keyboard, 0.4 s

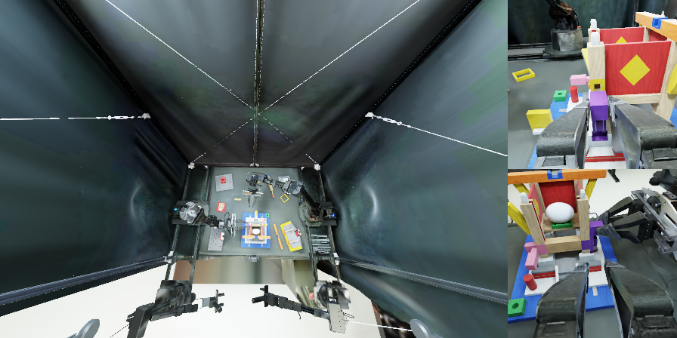R -6 1079 208, -13 23 -96, -99 -1 13, 14. L -39 1120 83, 100 0 -1, -1 0 -100, 16. Camera 1234, 1 90 43, 100 -1 0

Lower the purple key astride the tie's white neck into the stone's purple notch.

L> f9 s1 x16
